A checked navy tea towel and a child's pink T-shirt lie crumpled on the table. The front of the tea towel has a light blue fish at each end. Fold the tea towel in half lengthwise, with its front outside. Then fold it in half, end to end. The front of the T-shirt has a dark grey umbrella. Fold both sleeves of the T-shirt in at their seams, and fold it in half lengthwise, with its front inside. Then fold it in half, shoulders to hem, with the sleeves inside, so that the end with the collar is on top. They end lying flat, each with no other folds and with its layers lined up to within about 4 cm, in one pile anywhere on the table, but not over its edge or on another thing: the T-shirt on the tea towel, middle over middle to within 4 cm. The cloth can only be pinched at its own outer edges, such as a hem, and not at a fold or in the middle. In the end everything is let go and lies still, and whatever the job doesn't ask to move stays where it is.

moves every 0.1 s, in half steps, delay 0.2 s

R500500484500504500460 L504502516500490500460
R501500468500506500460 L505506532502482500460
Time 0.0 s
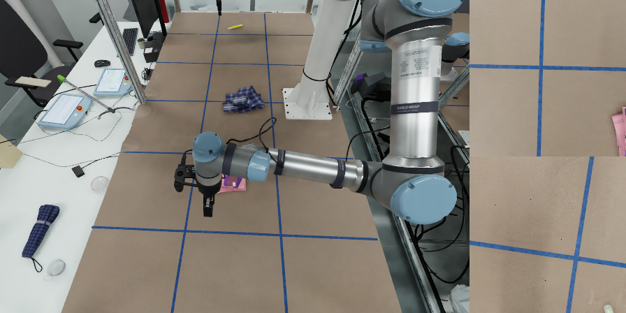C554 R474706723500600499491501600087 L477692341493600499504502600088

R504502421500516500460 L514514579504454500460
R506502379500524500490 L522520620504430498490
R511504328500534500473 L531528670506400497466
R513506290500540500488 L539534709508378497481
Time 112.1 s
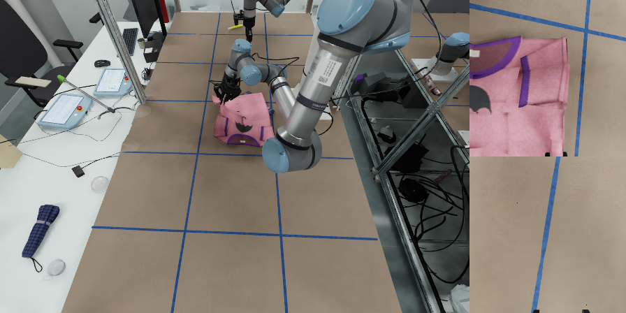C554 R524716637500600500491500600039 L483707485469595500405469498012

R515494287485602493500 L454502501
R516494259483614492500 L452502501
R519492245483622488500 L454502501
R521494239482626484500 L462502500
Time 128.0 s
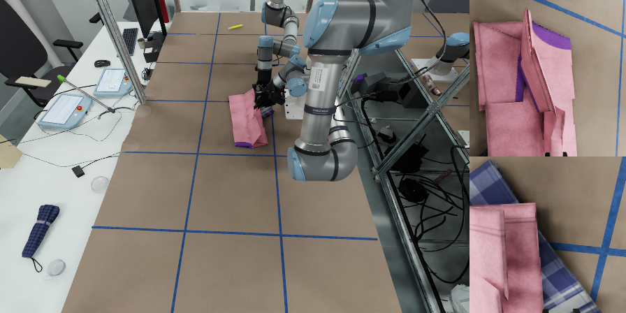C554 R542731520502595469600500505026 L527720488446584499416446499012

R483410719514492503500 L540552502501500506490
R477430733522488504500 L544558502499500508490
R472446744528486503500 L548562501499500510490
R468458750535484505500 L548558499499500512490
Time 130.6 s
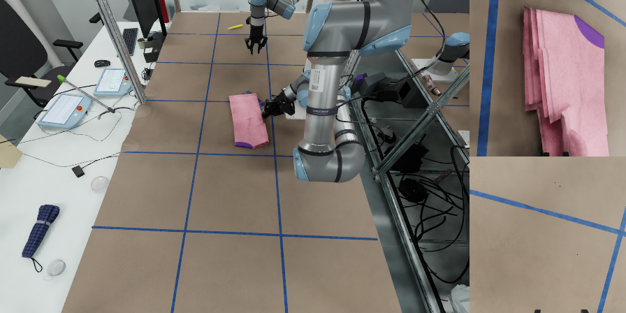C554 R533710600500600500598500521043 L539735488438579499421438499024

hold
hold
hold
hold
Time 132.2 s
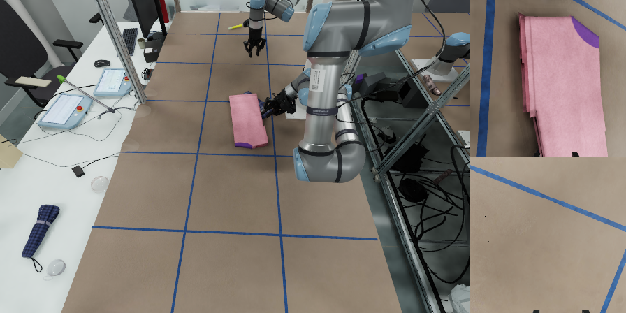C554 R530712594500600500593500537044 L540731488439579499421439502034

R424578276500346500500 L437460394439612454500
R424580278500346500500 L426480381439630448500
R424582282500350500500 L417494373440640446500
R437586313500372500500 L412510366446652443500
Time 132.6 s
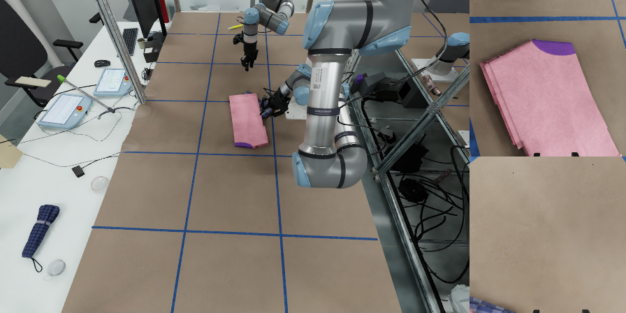C554 R522721571500600500558500581044 L536726478451587500420455539034

R449592344500394500500 L408524358452662440500
R465588391500426500500 L405544357460668440500
R479584430500452500500 L405560353468670439500
R490564459500472500500 L413576368476656444500
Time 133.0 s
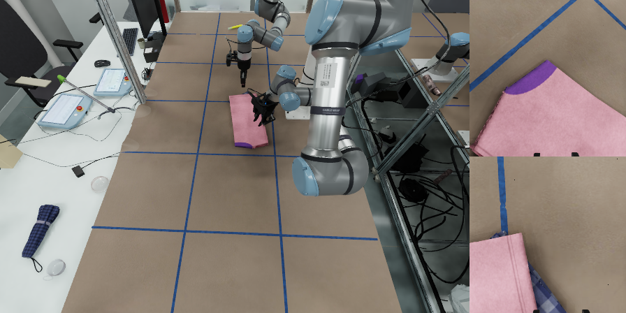C554 R513731548500600500507500600044 L527726465470595500444482581034

R496548478500486500500 L422590381483640449500
R501530488500494500500 L438592406490608459500
R501518492 L455590434495578470500
R503510494 L472570459500548482500
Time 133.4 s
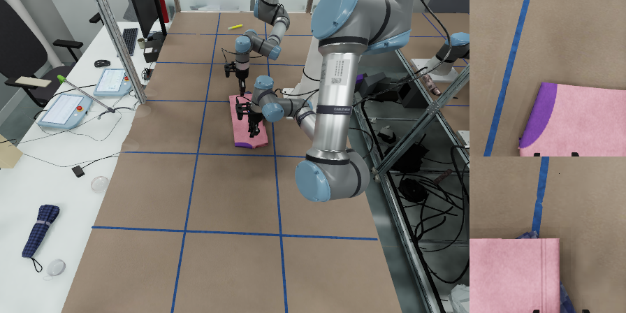C554 R511739542500600500491500600044 L519733452490599499492500600034

R504506496 L484550479501526490500
R504502496 L491530491502512496500
R504502496 L496516496502506498500
R504502496 L498508498
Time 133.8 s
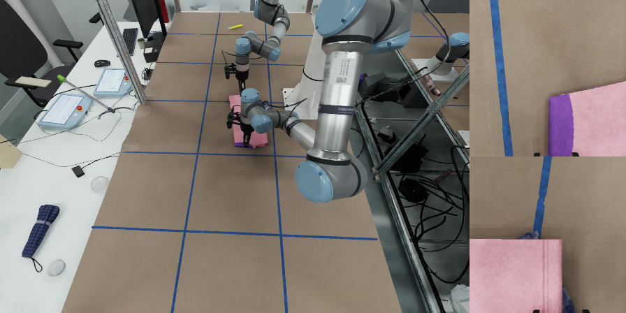C554 R511741541500600500491500600044 L514743446499600499517501598034

hold
hold
hold
hold
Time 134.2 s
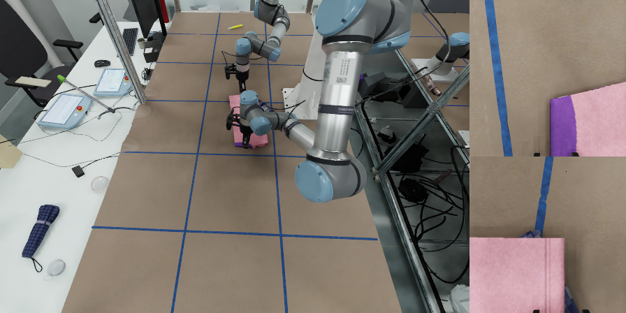C554 R511741541500600500491500600044 L514744445500600500519500598034

hold
R498498502500500500460 L500500500500500500467
R498498502500500500460 L500500500498500500467
R498498500500500500460 L500500500498500500467
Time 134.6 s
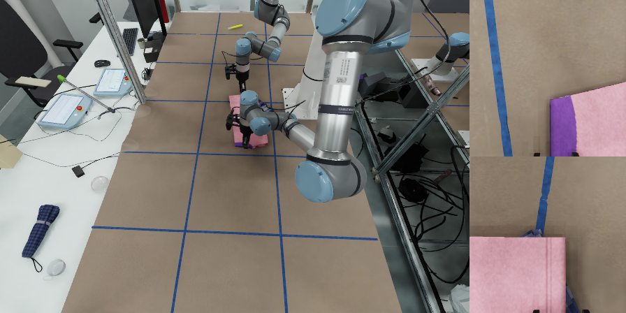C554 R512741541500600500491500600044 L514744445500600500519500598034

hold
R498498500500500500472 L498498500500500500476
R498500498500500500488 L500498500500500500489
R500498498498500500488 L500498500502500500489
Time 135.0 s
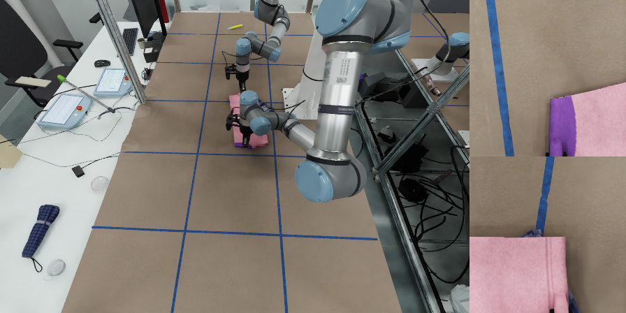C554 R512741541500600500491500600012 L514744445500600499519501598012

R500498496498500500488 L500498500502500500489
R506492497488500499490
R512486497480502498490
R524480502457504496490
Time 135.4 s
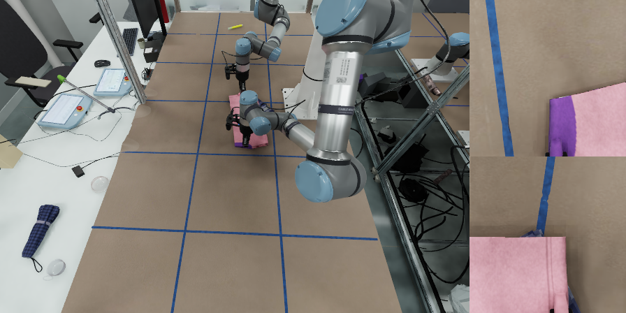C554 R512741540500600500491500600012 L514744445500600500519500598012

R534474503441506494490
R541478506419506494490
R545480508405506493490
R537488510401504494490
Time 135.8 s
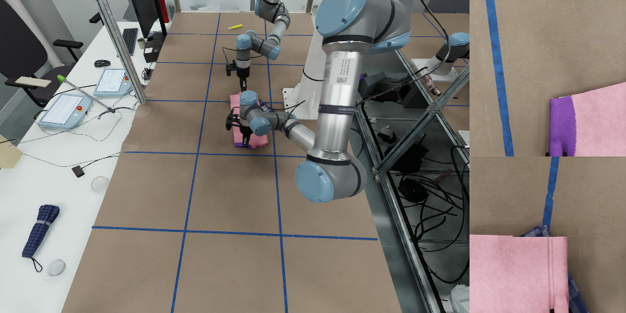C554 R514739540501599485492515598012 L514744445500600500519500598012

R529496513401504494490
R517502514419502494490
R510504515435500494490
R505506514455500496490
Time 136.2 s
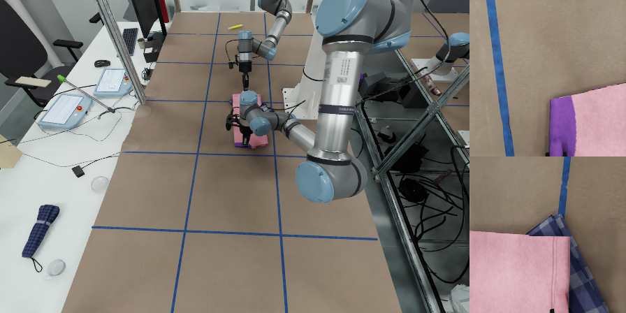C554 R517738539502585448495552585012 L514744445500600500519500598012

R503504512474500497490
R503504510486500497490
R503504506
R501504506
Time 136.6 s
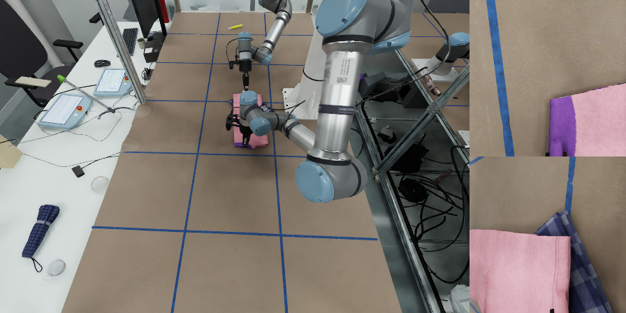C554 R518738540504572431496569572012 L514744445500600500519500598012

R500504504
R500504504
hold
hold
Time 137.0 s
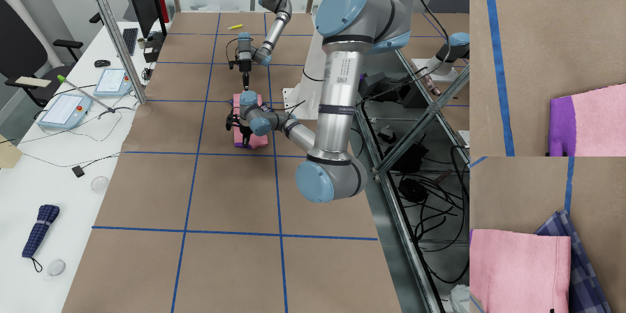C554 R518738541504570429496571570012 L514744445500600500519500598012

hold
hold
hold
hold
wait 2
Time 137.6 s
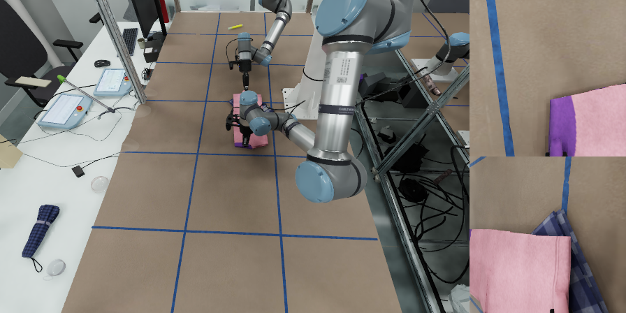C554 R518738541504570429497571570012 L514744445500600500519500598012

hold
L500488502492500501490
L500474504484500500490
L501434512464500502490
L500398520448500501490
L502358536428500501490
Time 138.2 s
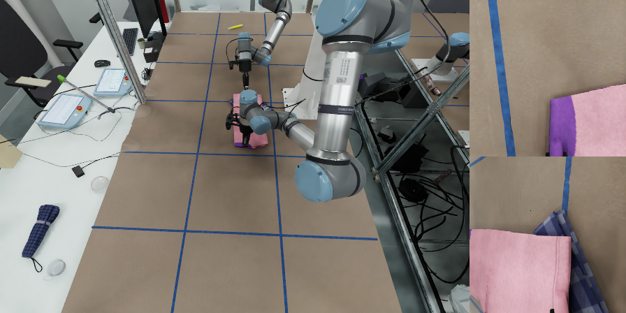C554 R518738541504571429497571570012 L514743445500600497519503598012

L503326548414500500490
L505310570407498499490
L507300588407498497490
L507300614413496494490
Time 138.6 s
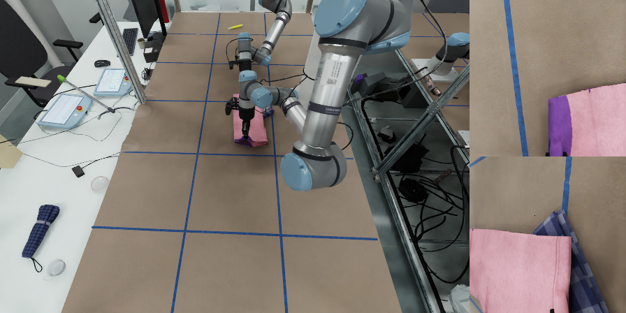C554 R518738541504571429497571570012 L513730449500596472518528594012

L507306636421494494490
L508324658437492492490
L509344674449490493490
L508376688463486494490
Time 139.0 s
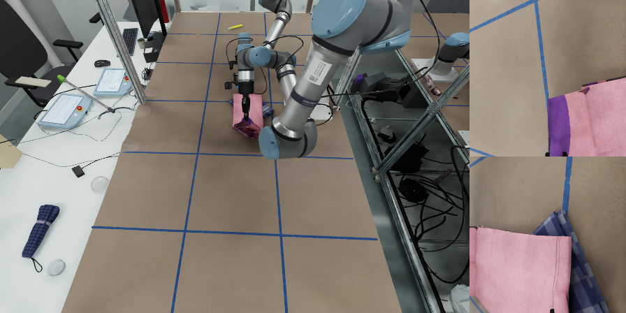C554 R518738541504570429497571570012 L513708461502580440518559579012

L508402700474484497490
L506438708482480498490
L507468712488480499490
L506498702492480501490
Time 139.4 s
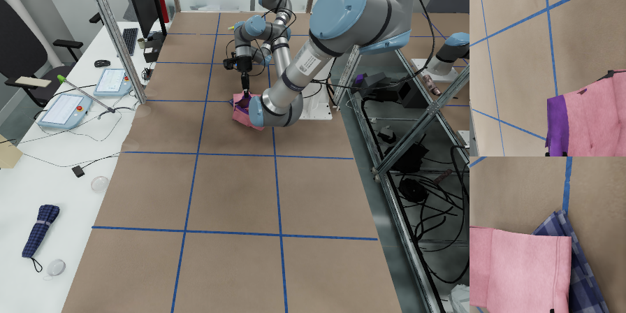C554 R518738541504570429497571570012 L514693483507568427516571568012

L506520688496482502490
L505528650498486502490
L505530616498490502490
L503522574
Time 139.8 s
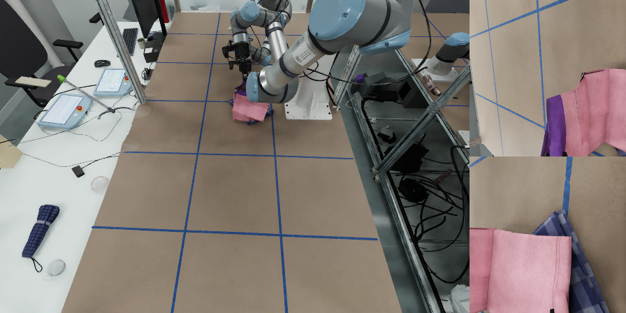C554 R518738541504570429497571570012 L514691507513565425510574566012

L502514544
L502506524
L501502512
L501500506
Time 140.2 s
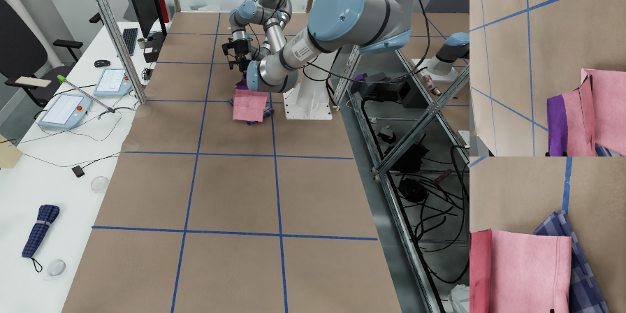C554 R518738541504570429497571570012 L515694518515565425507575566012

hold
hold
hold
hold
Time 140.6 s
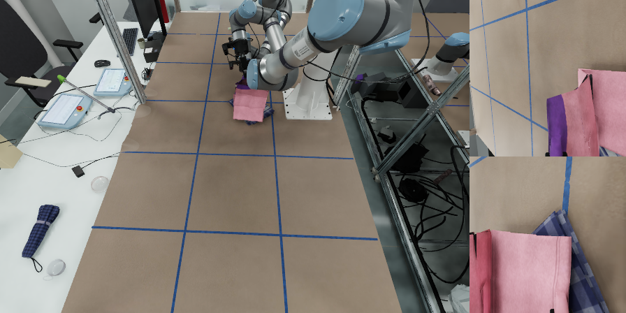C554 R518738541504570429497571570012 L515695520515565425507575566012

hold
hold
L500502496
hold
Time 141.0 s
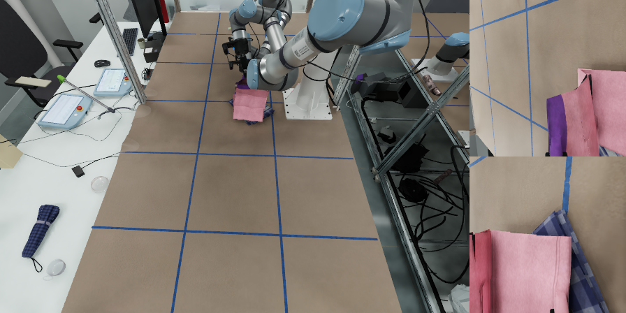C554 R518738541504570429497571570012 L515694520515565425507574566012

hold
hold
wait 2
R500500500500500500518
R500500500500500500518
